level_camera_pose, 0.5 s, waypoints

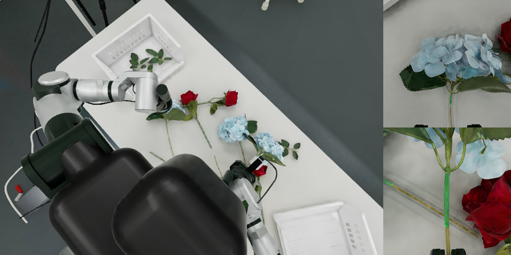R 235 965 -7, 36 87 35, 70 0 -71, 3. L -139 866 249, 0 100 9, 99 -2 16, 27. Camera 1056, 0 98 18, 100 0 0
R559741248536587535570500429003 L465716312500600509599498516027

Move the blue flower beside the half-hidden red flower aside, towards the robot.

R564735248534588534571499429000 L465716312500600509599498516026
